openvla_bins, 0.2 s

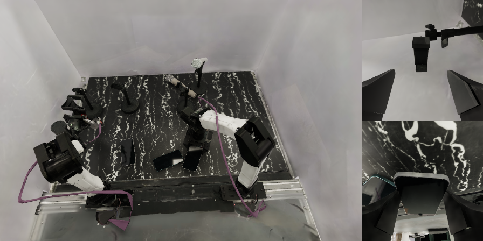R 71 144 940, 2 54 84, 95 26 -19, 71. L -518 -71 914, 1 -83 55, -16 54 83, 90. Camera 928, 0 -53 -85

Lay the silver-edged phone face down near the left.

128 129 128 127 128 127 85 128 128 128 128 128 128 255
